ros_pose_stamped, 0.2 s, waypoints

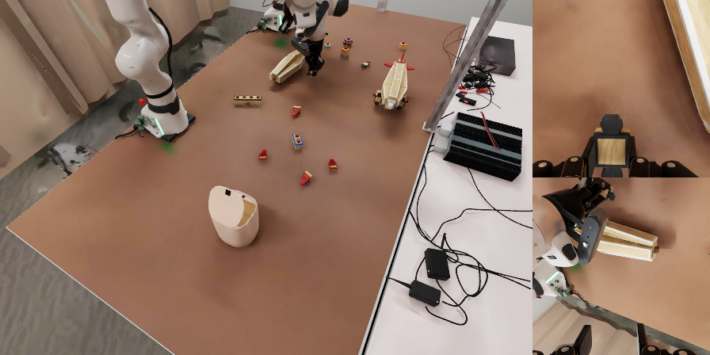R 353 -151 351, -49 47 -74, -9 -87 -49, 44. L 396 65 53, 1 3 -100, -84 54 1, 31. Camera 861 -1146 848, -33 52 -78, 87 50 -3
right_pose: {position: {x: 0.3533, y: -0.1512, z: 0.3505}, orientation: {x: -0.932, y: -0.024, z: 0.256, w: 0.257}}
right_gripper: {position: 0.0441}
left_pose: {position: {x: 0.3962, y: 0.0651, z: 0.0528}, orientation: {x: -0.482, y: 0.876, z: 0.011, w: 0.011}}
left_gripper: {position: 0.0310}

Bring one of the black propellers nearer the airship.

right_pose: {position: {x: 0.3533, y: -0.1513, z: 0.3505}, orientation: {x: -0.931, y: -0.024, z: 0.256, w: 0.257}}
right_gripper: {position: 0.0442}
left_pose: {position: {x: 0.4060, y: 0.0557, z: 0.0260}, orientation: {x: -0.471, y: 0.882, z: 0.002, w: 0.000}}
left_gripper: {position: 0.0003}
